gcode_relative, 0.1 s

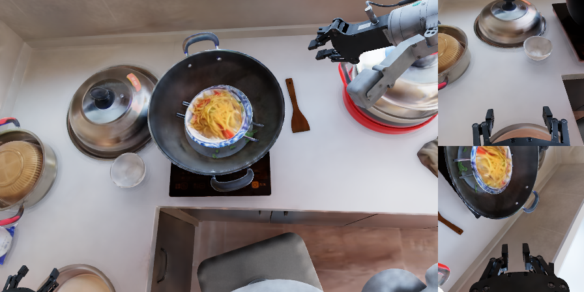R 454 -290 374, 50 55 -67, 48 47 74, 21. L 259 425 208, 76 -31 -57, -37 -93 1, 70. Camera 146 -56 874, 36 1 -93, -31 -94 -13

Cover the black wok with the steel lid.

T1 G91 G1 X0.2 Y1.3 Z-1.2 A-0.2 B0.1 C0.1 S21.3
